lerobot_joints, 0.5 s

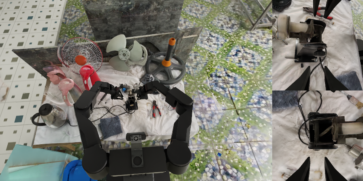R joints -71 21 87 -56 -58 55 37, 517 -35 164, -4 51 -86, 100 7 0, 24. L joints 75 -21 -102 37 84 -71 -32, 523 96 174, -19 -66 -73, -96 -5 29, 23. Camera -92 1 1385, 49 -2 -87, -6 -100 -1
{"right_j1.pos": -71.2, "right_j2.pos": 20.9, "right_j3.pos": 86.9, "right_j4.pos": -56.1, "right_j5.pos": -58.1, "right_j6.pos": 55.4, "right_j7.pos": 36.7, "right_grip.pos": 24, "left_j1.pos": 74.9, "left_j2.pos": -20.6, "left_j3.pos": -102.1, "left_j4.pos": 37.1, "left_j5.pos": 83.8, "left_j6.pos": -71.2, "left_j7.pos": -31.6, "left_grip.pos": 23}

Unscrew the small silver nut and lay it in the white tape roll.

{"right_j1.pos": -71.2, "right_j2.pos": 20.9, "right_j3.pos": 86.9, "right_j4.pos": -56.1, "right_j5.pos": -58.1, "right_j6.pos": 55.4, "right_j7.pos": 36.7, "right_grip.pos": 23, "left_j1.pos": 74.0, "left_j2.pos": -20.0, "left_j3.pos": -103.8, "left_j4.pos": 39.8, "left_j5.pos": 87.8, "left_j6.pos": -66.6, "left_j7.pos": -33.8, "left_grip.pos": 24}
